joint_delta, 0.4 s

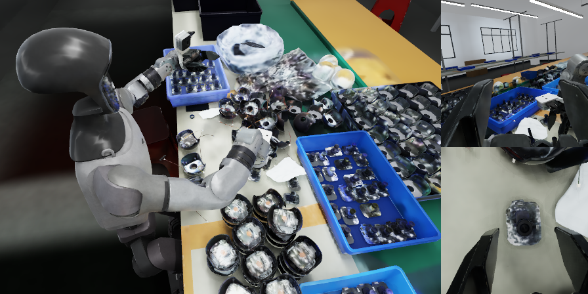R joints -77 -18 45 33 39 76 22, 359 -15 58, 23 30 -93, 77 -64 -2, 49. L joints -22 59 22 22 -64 4 -78, 297 242 290, 50 -81 30, -82 -56 -13, 56. Camera 105 -407 697, 21 61 -77, 94 -33 0

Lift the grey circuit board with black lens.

R520522523543483442505480 L500500500500500500500501
